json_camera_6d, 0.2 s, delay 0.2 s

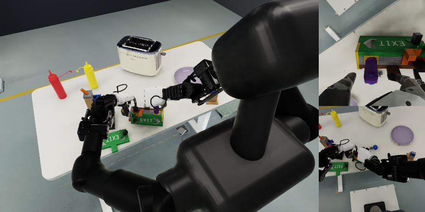R -16 6 897, 3 43 90, -100 -7 7, 49, tips -21 109 187, -20 176 203, -34 117 152, -55 123 145, -76 129 139. L -123 27 956, 46 66 60, 22 -74 64, 46, tips 20 124 171, 22 204 183, 30 145 130, 52 150 125, 74 154 119. Camera 811, 0 -66 -75
{"right": {"position": [-0.016, 0.006, 0.897], "rotation": [-0.088, 0.900, -0.427, -0.996, -0.066, 0.067], "gripper": 0.049, "thumb": [-0.021, 0.109, 0.187], "index": [-0.020, 0.176, 0.203], "middle": [-0.034, 0.117, 0.152], "ring": [-0.055, 0.123, 0.145], "little": [-0.076, 0.129, 0.139]}, "left": {"position": [-0.123, 0.027, 0.956], "rotation": [-0.862, 0.165, 0.480, 0.216, -0.737, 0.641], "gripper": 0.046, "thumb": [0.020, 0.124, 0.171], "index": [0.022, 0.204, 0.183], "middle": [0.030, 0.145, 0.130], "ring": [0.052, 0.150, 0.125], "little": [0.074, 0.154, 0.119]}}

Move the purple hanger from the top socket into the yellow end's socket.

{"right": {"position": [-0.017, 0.002, 0.896], "rotation": [-0.093, 0.902, -0.422, -0.995, -0.073, 0.063], "gripper": 0.056, "thumb": [-0.021, 0.109, 0.187], "index": [-0.020, 0.176, 0.203], "middle": [-0.034, 0.117, 0.152], "ring": [-0.055, 0.123, 0.145], "little": [-0.076, 0.129, 0.139]}, "left": {"position": [-0.123, 0.027, 0.956], "rotation": [-0.862, 0.165, 0.480, 0.216, -0.737, 0.641], "gripper": 0.000, "thumb": [0.020, 0.124, 0.171], "index": [0.022, 0.203, 0.183], "middle": [0.030, 0.145, 0.130], "ring": [0.052, 0.150, 0.125], "little": [0.074, 0.154, 0.119]}}
